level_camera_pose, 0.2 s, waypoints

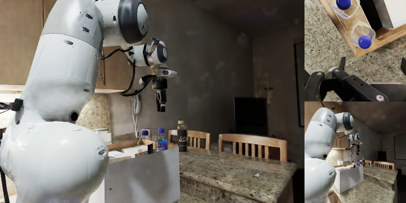R 44 30 902, 1 100 0, -14 0 99, 88. Camera 460, 0 -3 100, 100 4 0
R511508476501600500486500599088

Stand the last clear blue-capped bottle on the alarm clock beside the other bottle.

R510506475500600500485500599088
